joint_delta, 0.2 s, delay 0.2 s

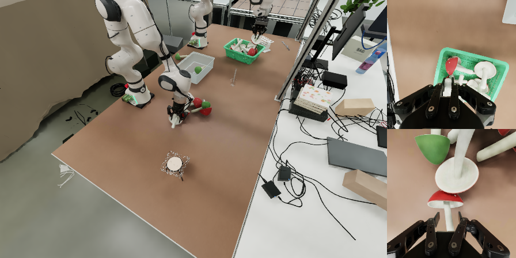R joints -1 9 -7 -148 -24 146 -89, 395 -617 57, -16 -23 -96, 96 19 -21, 56. L joints -20 16 12 -105 -3 119 80, 613 436 232, 0 1 -100, -100 -5 0, 20. Camera 851 -1144 874, -31 51 -80, 87 48 -2

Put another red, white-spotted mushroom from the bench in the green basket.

R495508493485488535510446 L504561499518475541487484
